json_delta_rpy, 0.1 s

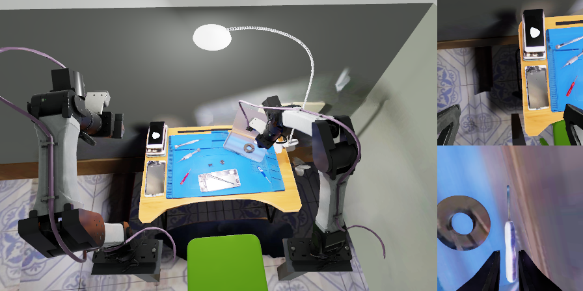R 413 -166 26, 17 19 -97, 77 -64 1, 15. L 279 351 292, 45 -2 -89, 0 -100 2, 90. Camera -179 45 891, 56 -3 -83, -2 -100 3

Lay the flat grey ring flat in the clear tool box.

{"right": {"position": {"x": 0.6, "y": 0.0, "z": 9.8}, "rotation": {"roll": 0.3, "pitch": -1.3, "yaw": 0.0}, "grip": 0.16}}
